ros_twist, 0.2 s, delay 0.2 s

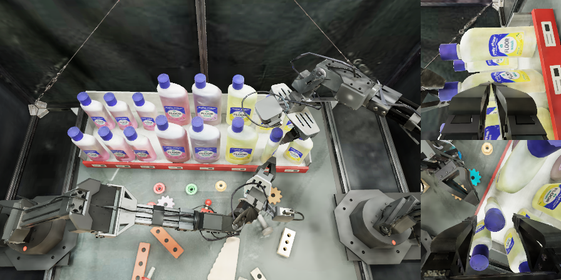R 208 -187 200, -14 30 -94, 91 43 0, 53. L 161 -185 126, 80 -58 -15, -10 11 -99, 0. Camera -140 -20 875, 44 1 -90, -1 -100 -2

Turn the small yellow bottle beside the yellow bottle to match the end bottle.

right_twist: {linear: {x: 0.000, y: 0.000, z: -0.007}, angular: {x: 0.00, y: 0.00, z: 0.00}}
right_gripper: {position: 0.054}
left_twist: {linear: {x: -0.003, y: -0.004, z: 0.003}, angular: {x: 0.00, y: 0.00, z: 0.00}}
left_gripper: {position: 0.000}
